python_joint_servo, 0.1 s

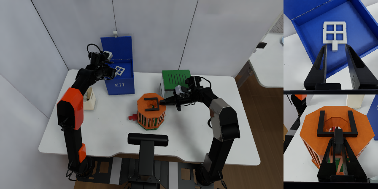R joints 15 111 -81 32 74 -63, 297 -80 185, -14 96 -25, 99 15 1, 12. L joints -13 113 -107 33 -6 6, 481 208 211, 72 -27 -64, -36 -93 -1, 31. Camera -150 5 933, 55 3 -84, 6 -100 0
right.servo_j([0.264, 1.929, -1.407, 0.563, 1.295, -1.092])
right.gripper.move(0.012)
left.servo_j([-0.225, 1.966, -1.871, 0.569, -0.105, 0.110])
left.gripper.move(0.031)

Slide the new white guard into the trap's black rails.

right.servo_j([0.268, 1.929, -1.397, 0.552, 1.281, -1.082])
right.gripper.move(0.000)
left.servo_j([-0.219, 1.965, -1.829, 0.546, -0.117, 0.112])
left.gripper.move(0.030)
